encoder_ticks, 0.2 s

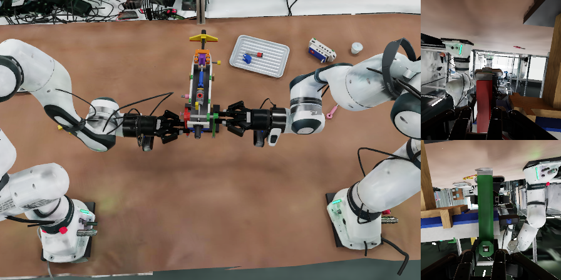R joints 28 4 16 -155 137 105 19, 273 -34 257, 9 100 1, -99 9 9, 26. L joints 19 26 -50 -150 -109 115 -10, 276 78 185, -7 -100 -4, 99 -6 -10, 24. Camera -271 20 1221, 43 -2 -90, -4 -100 0
2364,2092,2226,280,3608,3242,2259,26,2268,2349,1481,340,803,3357,1938,24

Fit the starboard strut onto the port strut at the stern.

2371,2109,2232,302,3616,3248,2258,0,2268,2349,1481,340,803,3357,1938,0
